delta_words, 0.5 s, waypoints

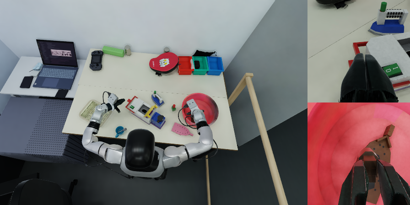R 287 997 467, 3 83 56, 89 -28 36, 14. L -185 938 513, 71 34 62, 66 0 -75, 0. Camera 1083, 2 88 47, 100 -2 0

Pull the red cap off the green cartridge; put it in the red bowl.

R left 1 up 20 near 4 tipaway 0 open 16 L right 0 tipaway 0
